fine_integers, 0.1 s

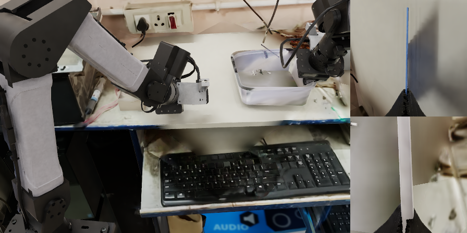R 458 -206 50, 41 13 -90, 7 -99 -11, 3. L 405 138 37, 76 0 -65, -65 -7 -76, 1. Camera -245 2 556, 73 15 -67, 13 -99 -8
45787,-20620,5025,-29494,-693,-6343,328,40518,13820,3652,-17734,16594,-8192,120

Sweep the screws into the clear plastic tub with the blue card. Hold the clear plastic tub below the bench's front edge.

45392,-19951,4712,-29313,-1007,-6147,0,40455,13801,3363,-17660,16675,-8138,33
